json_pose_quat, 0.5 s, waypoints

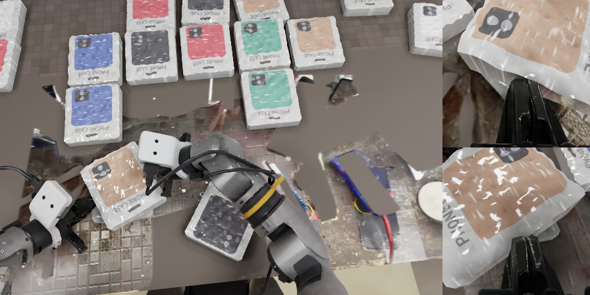R 300 123 55, 3 74 -68, 100 -3 0, 0. L 239 222 53, 66 -48 -58, -59 -81 0, 0. Camera 101 -14 680, 37 2 -93, 4 -100 0
{"right": {"position": [0.300, 0.123, 0.055], "rotation": [0.280, -0.659, -0.636, -0.289], "gripper": 0.000}, "left": {"position": [0.239, 0.222, 0.053], "rotation": [0.142, 0.847, -0.274, 0.433], "gripper": 0.000}}

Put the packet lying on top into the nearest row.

{"right": {"position": [0.294, 0.118, 0.057], "rotation": [0.288, -0.655, -0.636, -0.289]}, "left": {"position": [0.241, 0.206, 0.056], "rotation": [0.155, 0.838, -0.286, 0.438]}}
